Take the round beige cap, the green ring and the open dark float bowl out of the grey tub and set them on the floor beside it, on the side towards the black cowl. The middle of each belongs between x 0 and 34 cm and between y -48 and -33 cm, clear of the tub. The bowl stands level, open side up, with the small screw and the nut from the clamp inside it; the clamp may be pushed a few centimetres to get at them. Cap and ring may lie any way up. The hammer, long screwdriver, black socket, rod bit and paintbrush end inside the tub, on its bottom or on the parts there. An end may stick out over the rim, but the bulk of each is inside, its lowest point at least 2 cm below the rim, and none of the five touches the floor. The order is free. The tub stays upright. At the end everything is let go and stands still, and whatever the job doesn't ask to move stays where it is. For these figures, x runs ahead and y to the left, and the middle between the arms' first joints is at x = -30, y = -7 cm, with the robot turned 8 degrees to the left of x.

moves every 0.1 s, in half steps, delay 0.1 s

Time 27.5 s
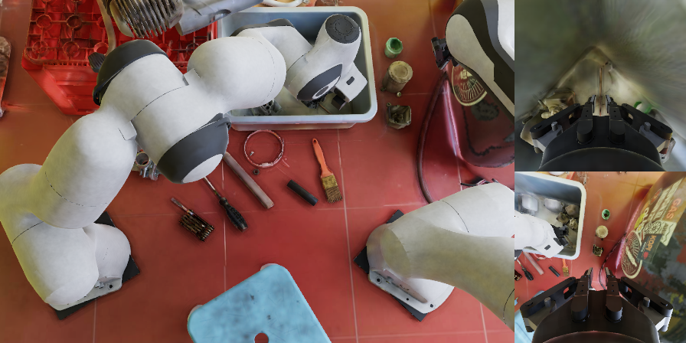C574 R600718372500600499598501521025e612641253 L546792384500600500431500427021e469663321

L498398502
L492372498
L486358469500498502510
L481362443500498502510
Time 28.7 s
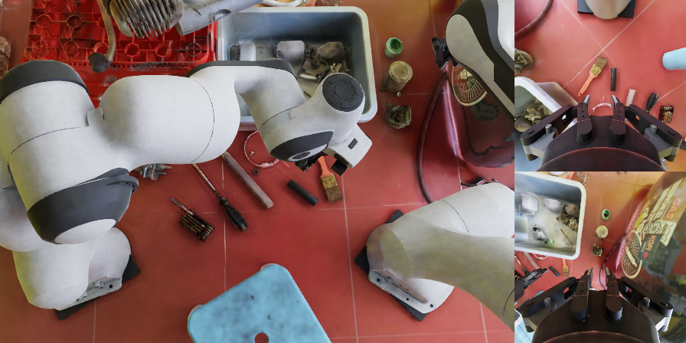C574 R600718372500600499598501521025e612641253 L537766334500600500437500423042e446637298

L492568449
L495546464500496500500
L500514488
hold
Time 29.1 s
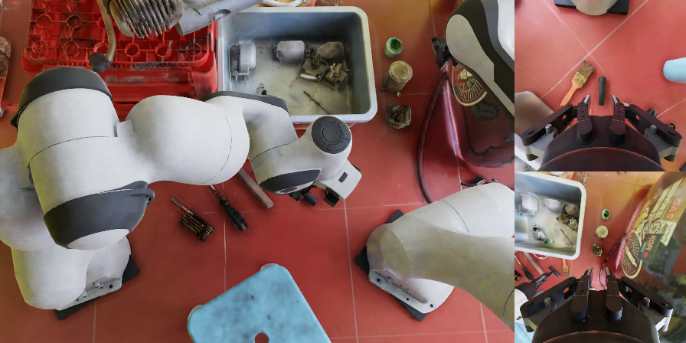C574 R600718372500600499598501521025e612641253 L535778323500600500439500421042e451639297

hold
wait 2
L496520501
L494542499
L494564499
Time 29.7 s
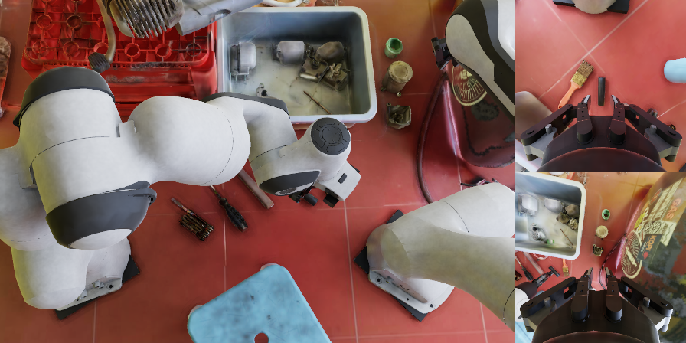C574 R600718372500600499598501521025e612641253 L535780323500600500439500421042e452640297

L498568500
L500548500
L502532500
L502510498500502500460
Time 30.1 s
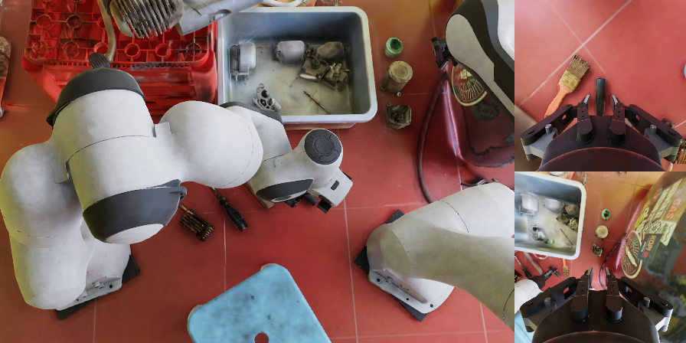C574 R600718372500600499598501521025e612641253 L534792323500600500439500421042e460645299

L502504498500502500460
L502500498500500500461
L502500500500500500470
L500500500500500500479
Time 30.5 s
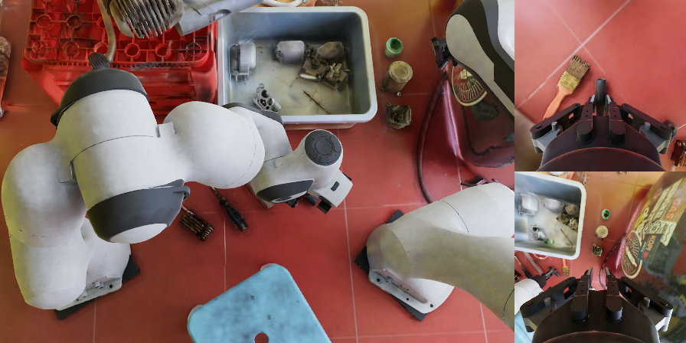C574 R600718372500600499598501521025e612641253 L534793323500600500439500421020e461646299

L500500500500500500481
L500500500500500500481
L499476496500500500481
L499452494
L499408504
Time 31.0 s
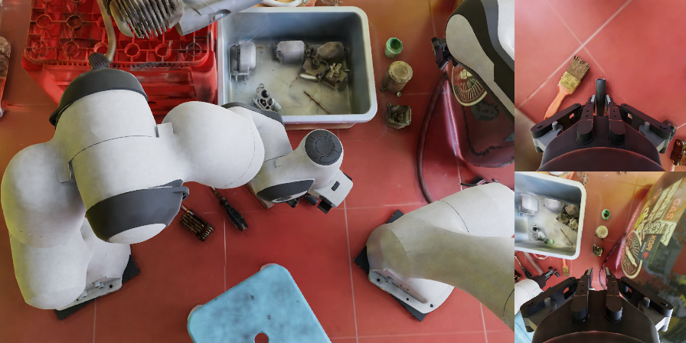C574 R600718372500600499598501521025e612641253 L534791323500600500439500421019e459644299

L497382516
L496376550
L500384573
L502406600
